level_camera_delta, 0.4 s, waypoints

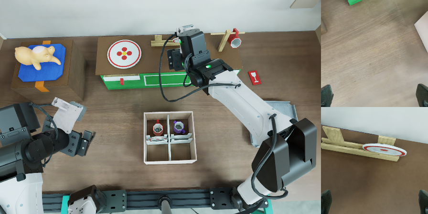R 84 578 428, -10 63 77, 98 -7 19, 83. L -239 561 137, 18 87 47, 93 1 -37, 84. Camera 791, 0 94 35, 100 0 0

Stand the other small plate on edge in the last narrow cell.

R506497526508516509501 L500501500500500500501
